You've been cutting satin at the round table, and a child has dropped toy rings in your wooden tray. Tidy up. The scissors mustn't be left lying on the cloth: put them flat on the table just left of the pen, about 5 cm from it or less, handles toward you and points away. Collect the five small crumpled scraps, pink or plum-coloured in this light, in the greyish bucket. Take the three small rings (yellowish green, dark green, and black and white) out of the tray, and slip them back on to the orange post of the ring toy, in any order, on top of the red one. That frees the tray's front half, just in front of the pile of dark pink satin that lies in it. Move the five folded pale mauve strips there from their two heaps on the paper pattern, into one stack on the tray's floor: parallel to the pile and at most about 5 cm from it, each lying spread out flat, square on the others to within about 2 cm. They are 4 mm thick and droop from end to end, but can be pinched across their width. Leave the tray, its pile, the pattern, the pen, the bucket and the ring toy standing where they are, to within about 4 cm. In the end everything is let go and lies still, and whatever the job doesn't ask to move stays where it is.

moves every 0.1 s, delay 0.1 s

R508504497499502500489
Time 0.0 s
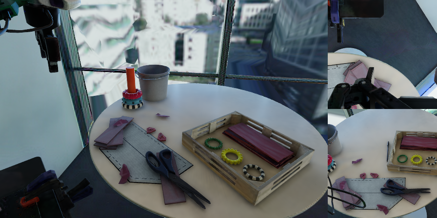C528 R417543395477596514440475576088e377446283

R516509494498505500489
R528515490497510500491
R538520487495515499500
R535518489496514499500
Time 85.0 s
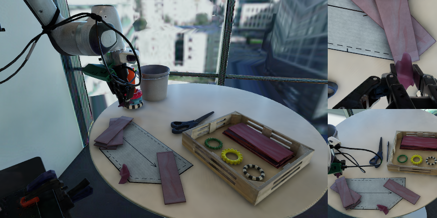C528 R463588433507599508419501558029e420455341

R525478528501489500490
R525483531501489500490
R527485535501488499490
R532483540502487499490
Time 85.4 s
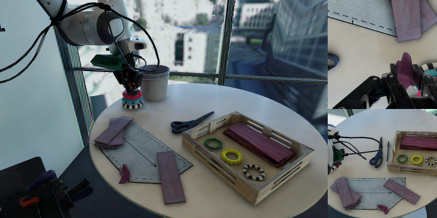C528 R469582440509599512414502551029e421456342

R528486534501490499490
R528486536501489499490
R528485539500489498490
R529482544501487497490
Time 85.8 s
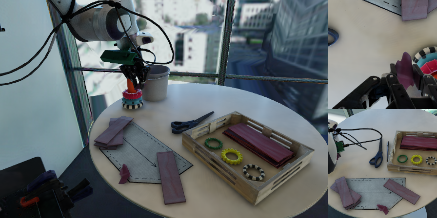C528 R475579449511598515410503544029e424459345

R525485537500489498490
R523485539501489498490
R523484541501489498490
R524482546501488497490
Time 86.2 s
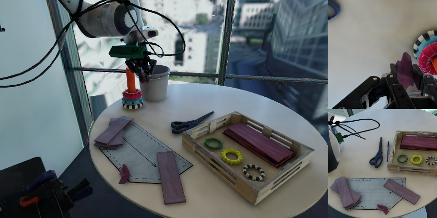C528 R480575459513597519407506536029e427463349

R521484538500490498490
R519484541500489497490
R518484544500489497490
R517482550501488496490
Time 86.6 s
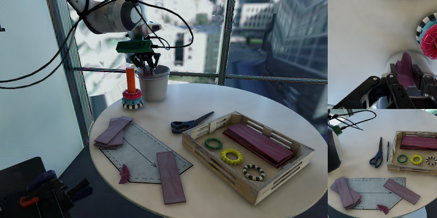C528 R484571470516596522404509528029e429468353

R515485541501490497490
R514485543501489497490
R514485545500489497490
R515483550500488496490
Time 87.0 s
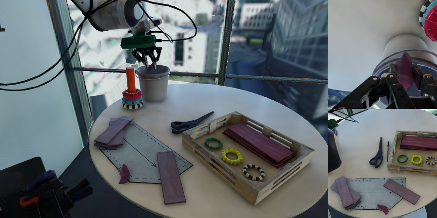C528 R485568481518595526403513520029e430474358

R514485541500490497490
R514490544501490496490
R515494546501489496490
R515496547501489495490
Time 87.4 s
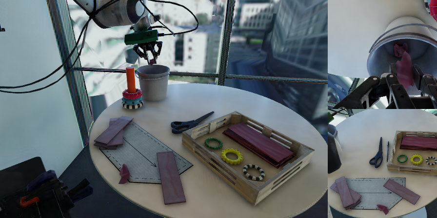C528 R486565493520594529402517512029e431483364

R515508546501490496490
R516519543501490496490
R516520534501492496490
R517529524501493497490
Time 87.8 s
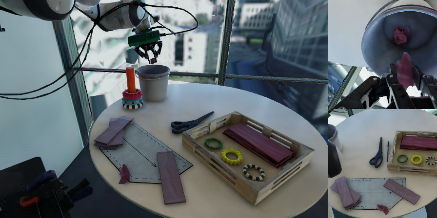C528 R486570504521593531402521504029e431496371

R517534514501495497490
R516531508501496498490
R516532506501497498490
R515530506502497498490
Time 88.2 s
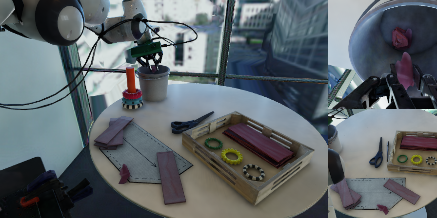C528 R486583507521593531402522501029e431507374

R515524505502497498490
R514521505502497498490
R515516504502498498490
R515512504502498498490
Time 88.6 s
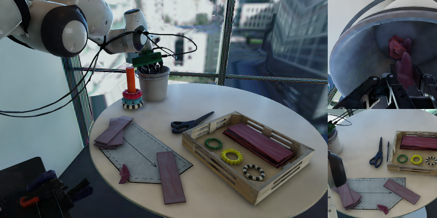C528 R486593507521593532402522500029e432513375

R515509504501498498490
R514505503
R513504504
R513503503
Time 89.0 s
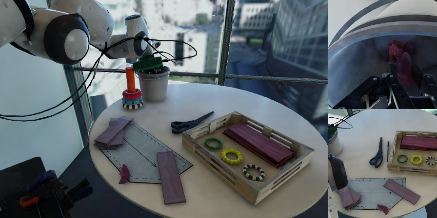C528 R487596507521592532403522500029e432517376

R512503502e500517501
R512504501
R511504501
R510502502
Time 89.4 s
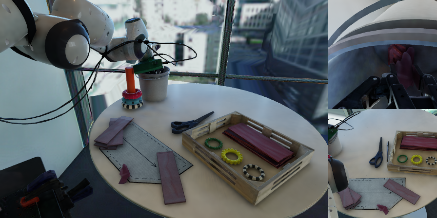C528 R488599507523592532403524500029e431520376

R510499502
R510497502
R509495502
R509494501
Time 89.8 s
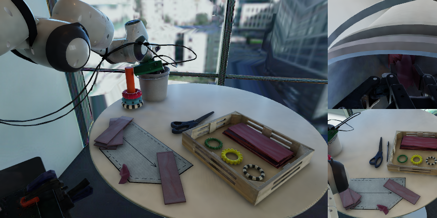C528 R488601508523592532403524500029e431522376

R509494501
R508493501
R506494500
R503496499
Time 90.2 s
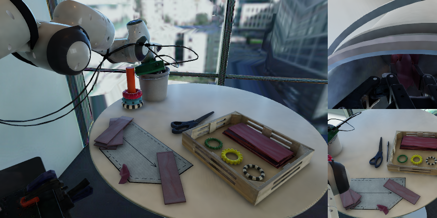C528 R490599508522592533403524499028e431523376

R502498499
hold
hold
hold
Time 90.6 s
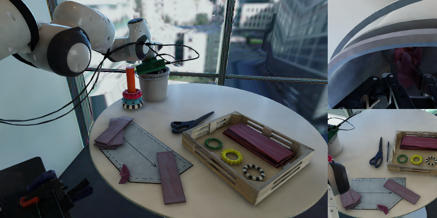C528 R490599508522592533403524499028e431524376

hold
hold
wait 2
R499500500500500500515
R499500500500500500515
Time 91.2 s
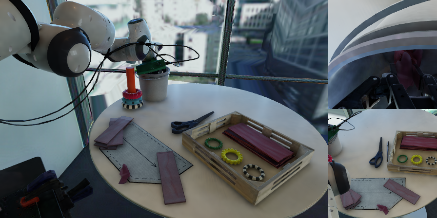C528 R490599508522592533403524499028e431524376

R499500500501500500515
R499500500500500500507
hold
hold
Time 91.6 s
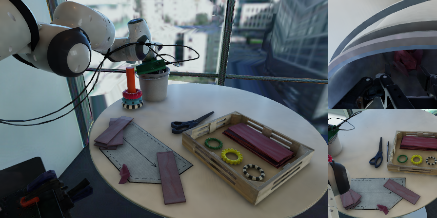C528 R490599508522592533403524499043e431524376

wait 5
R500490499
R500480499
R500461499
R500445499
R500432496
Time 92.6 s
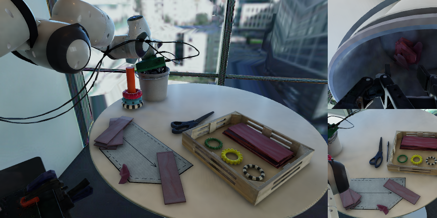C528 R490592510522591535403524499043e431519376

R498425492
R496429477496500502510
R493435464494500503510
R492454451493499504507
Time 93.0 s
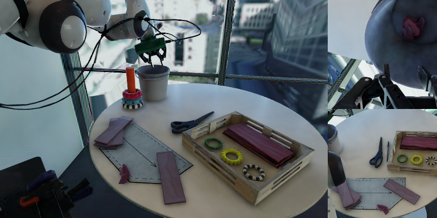C528 R491570509523591536403525499054e432505373

R490469442492499504500
R488481436492499504500
R488491449494499503500
R487495450495499503500
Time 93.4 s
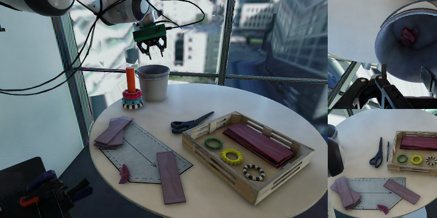C528 R490561496520593530402522498053e432487366

R488497449496499503500
R488498445497499503500
R492497456
R492497454498499502500
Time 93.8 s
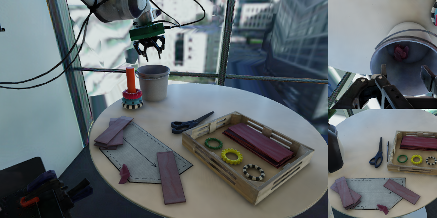C528 R488561484518595526402519496053e431475358

R491498452498499502500
R490499448498498502500
R493498459
R493499458499499501500
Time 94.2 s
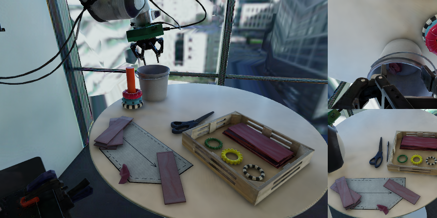C528 R486562471516596523402517494054e430467351

R493500456499499502500
R492502452499499502500
R494500462
R495500460499500501500
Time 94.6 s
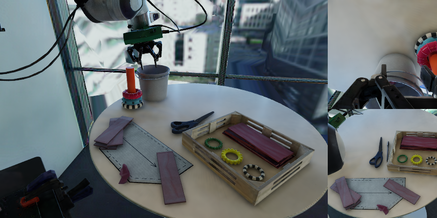C528 R484564460514597520401515493053e428461345

R494501458499500501500
R493502454499499502500
R495500464
R496500463500499501500
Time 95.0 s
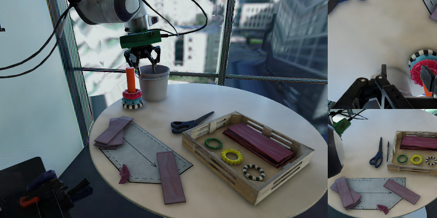C528 R482567448512598517401513492053e425456339

R495501461500499501500
R494504456500499501500
R496501466
R496502465500500501500
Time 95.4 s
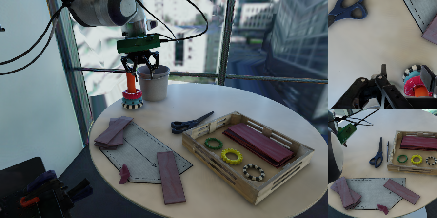C528 R481569436510598514401512490053e423453334

R495502463500500501500
R495504459500500502500
R497501468
R498501467500500501500
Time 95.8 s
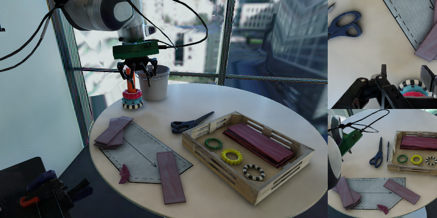C528 R479572425508599511401509490053e420450330

R497502465
R496505460500499501500
R498502469
R498502468500499500500
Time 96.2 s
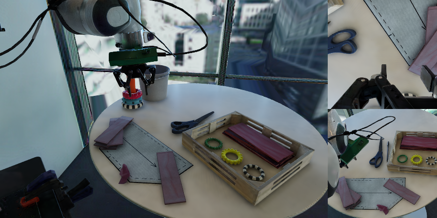C528 R478576414505600508401506488053e417448326

R498503466
R498505461500500500500
R500502470
R501502468500500500500
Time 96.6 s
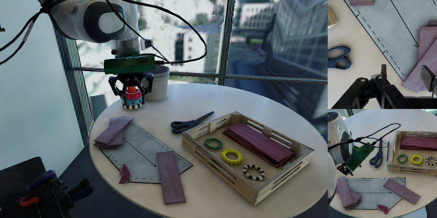C528 R476579403504600506401504487053e414446323

R501503466500500500500
R500506461500500501500
R500508457500500501500
R500508456500500500500
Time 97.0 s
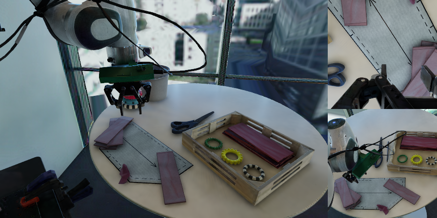C528 R474583391501600502401502487053e412445320

R501506462500499500500
R500506463
R500505466501500499500
R502502473
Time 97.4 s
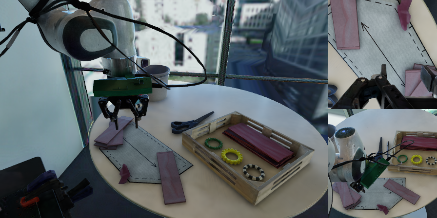C528 R472587378499600500401499485053e410444317

R503501477501500499500
R504500481
R505500484
R506498490503501498500
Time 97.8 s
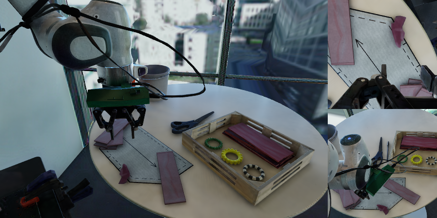C528 R471590371499600498401498485053e409444315

R507497492503501498500
R507497493503501498500
R507497493
R508497493502500498500
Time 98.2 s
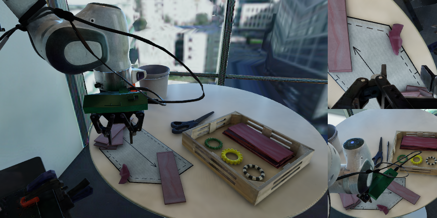C528 R470591367498600498401498485053e408443314

R508497494
R508497494
R508496495
R509495498
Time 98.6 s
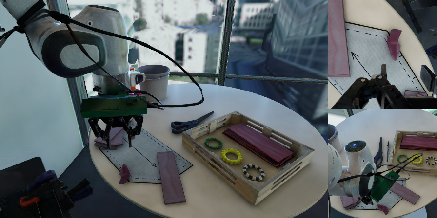C528 R470592364498600498401498485053e408443314

R509494500502501498500
R510494502502501498500
R510494503502501498500
R510494503502501498500
R509494503
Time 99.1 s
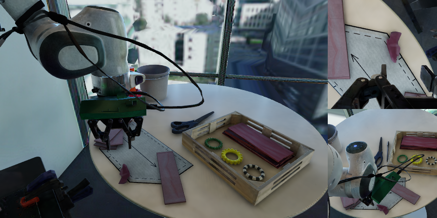C528 R471592364499600498401499485053e408443313

R506496503
R504497503
R502499503
R501500503
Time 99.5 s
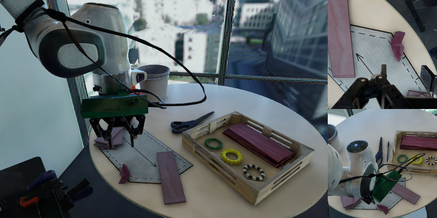C528 R472590364500600499401500486053e407443313

R500501502
R500501502
R500501502
R500501502
R499502501
R499502501
R499502500
R499502500
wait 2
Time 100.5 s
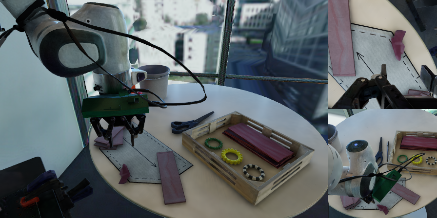C528 R472590364500600500401500486053e407443313

hold
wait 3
R499505495500499500500
R499511491
R499525489500497500500
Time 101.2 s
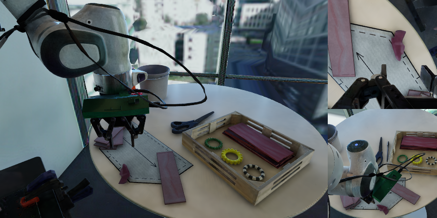C528 R472591364499600499401499485053e409443314

R498537489501496500500
R497536490501496500500
R497537492500497500500
R498533495500497499500
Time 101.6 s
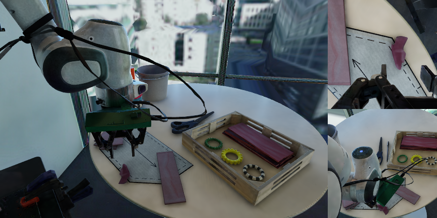C528 R472600362498600500402498482053e416445317

R500529497500497499500
R500525497500497498500
R501521498500497498500
R502514500
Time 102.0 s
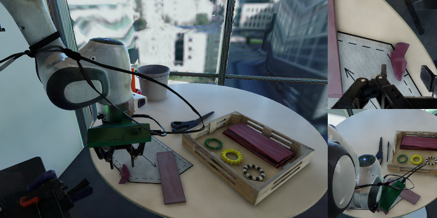C528 R471608361498600500402498481053e423448321

R502511501
R502509502
R502510502
R501510502
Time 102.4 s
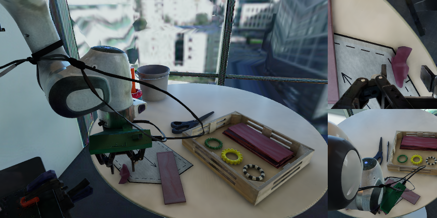C528 R472611360499600500402499480053e426450323

R501511502
R501509502
R501506503
R501504503
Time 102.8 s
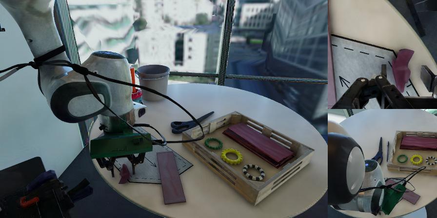C528 R472614360499600499402498479053e428451325

R501501503
R501500503
R501500502
R500500502
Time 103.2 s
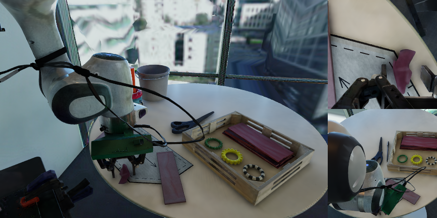C528 R472614360499600500402499479053e429452325

hold
hold
hold
hold
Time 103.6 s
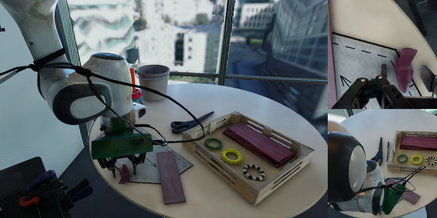C528 R472614361500600500402500479053e429452325

R499499499500500500460
R499499499500500500460
R498500499500500501460
R495501498499500502461
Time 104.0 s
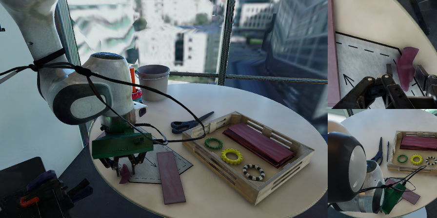C528 R473614362501600501402501480030e429452325

R494502497499500502470
R494502497499500502471
R494502497499500502471
R494502497
R494502497
R494502497
R494502497
R494502497
R494502497
R494502497
R494502497
R494502497
R494502497
R494502497
R494502497
R494492497
R494482498
R496463505500500501490
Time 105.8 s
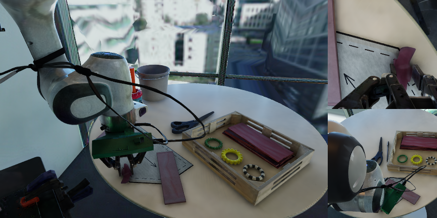C528 R472614361500600500402500479029e427451324

R500444513502501499490
R506431529504502497490
R509426541505502496490
R510431554506501496490
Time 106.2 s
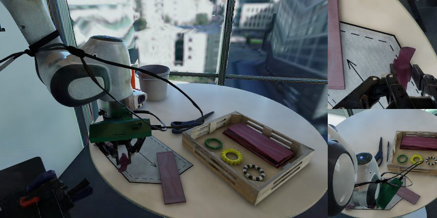C528 R472601367501600501402501481029e419447320

R511438563506502496490
R510452563506503497490
R509463560505503498490
R509470555504503499490
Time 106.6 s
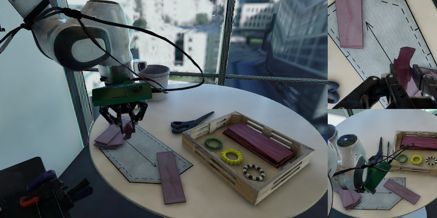C528 R474586384505600507402506482029e410444317

R508479541503502500490
R510482541503502500490
R511483544503502500490
R512482550503502499490
